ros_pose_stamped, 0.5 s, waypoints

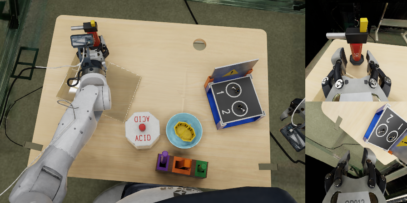R 357 -328 171, -8 23 -97, 75 66 10, 36. L 624 301 75, 96 19 -20, 20 -98 0, 60. Camera 125 50 1030, 29 2 -96, 8 -100 0
right_pose: {position: {x: 0.3570, y: -0.3280, z: 0.1713}, orientation: {x: -0.403, y: -0.907, z: -0.089, w: 0.081}}
right_gripper: {position: 0.0357}
left_pose: {position: {x: 0.6239, y: 0.3013, z: 0.0746}, orientation: {x: -0.771, y: -0.077, z: -0.629, w: 0.061}}
left_gripper: {position: 0.0596}

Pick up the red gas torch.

right_gripper: {position: 0.0364}
left_pose: {position: {x: 0.6573, y: 0.3066, z: 0.0695}, orientation: {x: -0.770, y: -0.084, z: -0.629, w: 0.066}}
left_gripper: {position: 0.0601}
